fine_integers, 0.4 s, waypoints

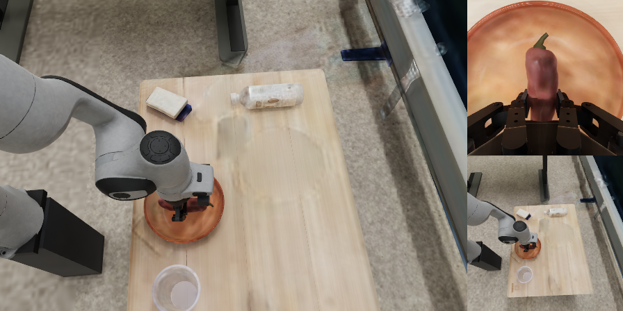R 443 1 46, -1 1 -100, -8 -100 -1, 31. Camera 558 -309 931, 3 45 -89, 100 -8 -1
44320,99,4560,-31277,1235,165,3073

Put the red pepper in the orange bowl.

44393,65,3656,-31418,1261,145,29
